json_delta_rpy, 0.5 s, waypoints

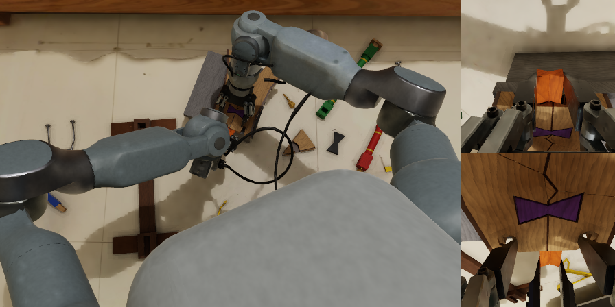R 393 -125 128, -30 29 -91, -70 -71 0, 58. L 353 -90 117, 16 -22 -96, 71 70 -5, 23. Camera 93 13 1203, 20 -9 -98, -41 -91 0

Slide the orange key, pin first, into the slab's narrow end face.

{"right": {"position": {"x": -3.5, "y": 0.5, "z": -3.5}, "rotation": {"roll": 0.3, "pitch": 0.5, "yaw": -0.1}, "grip": 0.50}, "left": {"position": {"x": 1.6, "y": 3.7, "z": 0.0}, "rotation": {"roll": 0.4, "pitch": 0.4, "yaw": -0.5}, "grip": 0.00}}
